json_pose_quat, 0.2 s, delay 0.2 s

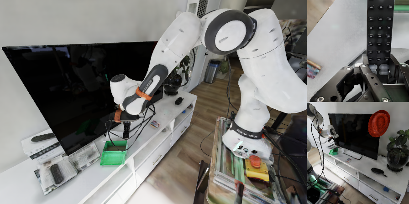R 617 196 155, 11 -14 -98, 83 55 2, 36. Camera 199 598 678, 41 -74 -53, -86 -50 3
{"arm": {"position": [0.617, 0.196, 0.155], "rotation": [0.083, 0.472, 0.877, -0.035], "gripper": 0.036}}

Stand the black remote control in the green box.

{"arm": {"position": [0.639, 0.244, 0.154], "rotation": [0.103, 0.472, 0.874, -0.055], "gripper": 0.000}}
